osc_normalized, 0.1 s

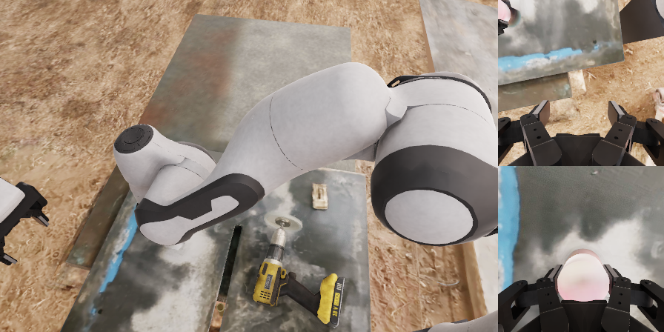R 405 179 48, 1 -1 -100, -23 -97 1, 48. L 331 415 226, 0 0 -100, -83 55 0, 70. Camera 7 61 782, 59 -12 -80, -19 -98 0

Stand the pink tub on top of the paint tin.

[0.000, 0.001, -0.003, 0.000, 0.000, 0.000, 0.80, 0.000, 0.000, 0.000, 0.000, 0.000, 0.000, -0.65]
